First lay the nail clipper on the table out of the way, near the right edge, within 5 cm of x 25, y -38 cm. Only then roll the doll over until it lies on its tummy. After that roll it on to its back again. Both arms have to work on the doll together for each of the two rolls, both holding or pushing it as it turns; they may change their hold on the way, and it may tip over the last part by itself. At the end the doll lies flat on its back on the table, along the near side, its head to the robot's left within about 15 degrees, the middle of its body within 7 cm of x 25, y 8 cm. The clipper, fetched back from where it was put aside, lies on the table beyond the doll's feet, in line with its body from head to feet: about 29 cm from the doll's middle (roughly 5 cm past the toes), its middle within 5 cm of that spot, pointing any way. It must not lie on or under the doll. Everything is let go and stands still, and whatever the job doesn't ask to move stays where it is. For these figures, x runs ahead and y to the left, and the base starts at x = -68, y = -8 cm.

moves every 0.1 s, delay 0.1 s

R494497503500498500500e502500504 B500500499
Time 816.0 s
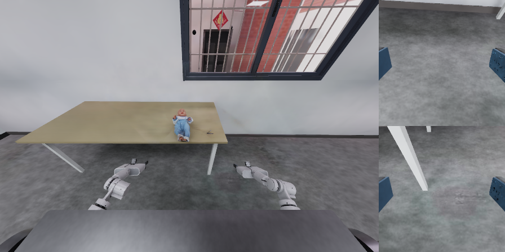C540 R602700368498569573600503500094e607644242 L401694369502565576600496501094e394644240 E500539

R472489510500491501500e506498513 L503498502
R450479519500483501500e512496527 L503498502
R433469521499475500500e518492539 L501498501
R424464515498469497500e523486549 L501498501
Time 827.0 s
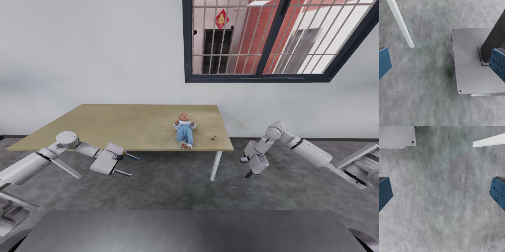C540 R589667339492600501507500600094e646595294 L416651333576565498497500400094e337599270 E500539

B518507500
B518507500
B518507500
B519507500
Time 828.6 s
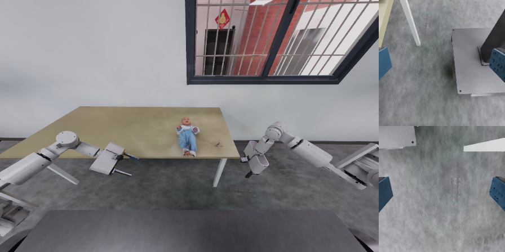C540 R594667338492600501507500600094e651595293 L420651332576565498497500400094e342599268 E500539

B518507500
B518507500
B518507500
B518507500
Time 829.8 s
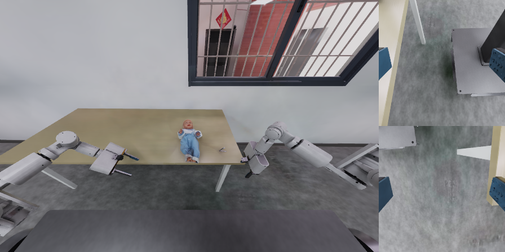C539 R592668340492600501507500600094e649595295 L419651336576565497497500400094e340600273 E500539

B518507500
B518507500
B518507500
B518507500
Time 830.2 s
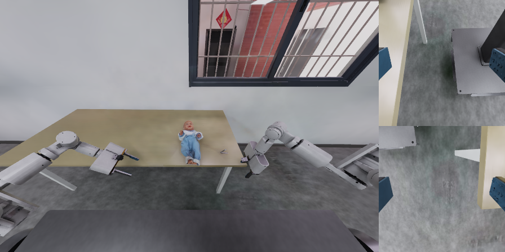C539 R587670343492600501507500600094e643598298 L413654338576565498497500400094e334602274 E500539

B518507500
B518507500
B519507500
B519507500
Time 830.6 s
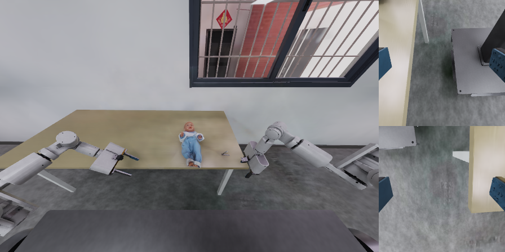C539 R585666338492600501507500600094e642594292 L412650333576565497497500400094e333598270 E500539

B519507500
B518507500
B518507500
B518507500
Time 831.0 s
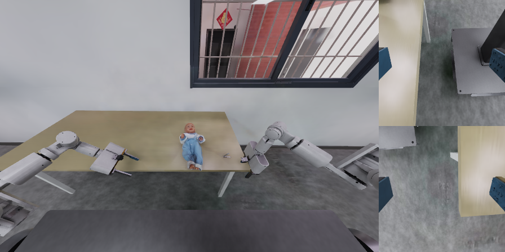C540 R590670340492600501506500600094e647598295 L417654334576565498498500400094e338602270 E500539

B518507500
B518507500
B518507500
B518507500
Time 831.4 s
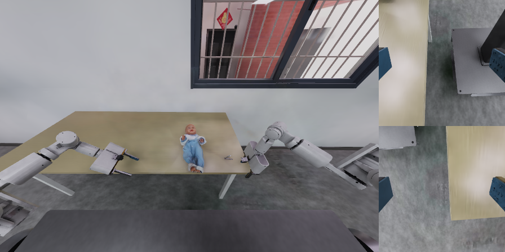C539 R590666340492600501508500600094e645594294 L416650338576565497495500400094e336598275 E500539

B518507500
B518507500
B518507500
B518507500
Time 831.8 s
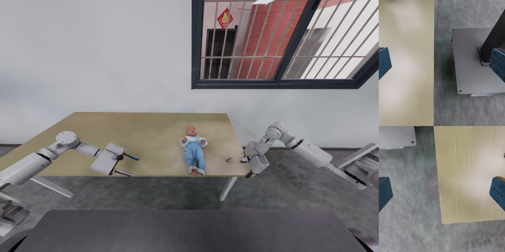C540 R585670339492600501508500600094e641597293 L411653335576565497496500400094e332602273 E500539

B518507500
B518507500
B518507500
B518507500
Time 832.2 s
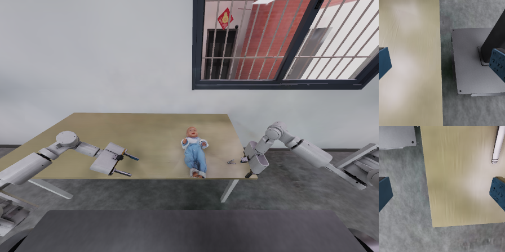C539 R588666340492600501508500600094e644594294 L415650336576565497496500400094e335598273 E500539

B518507500
B518507500
B518507500
B518507500
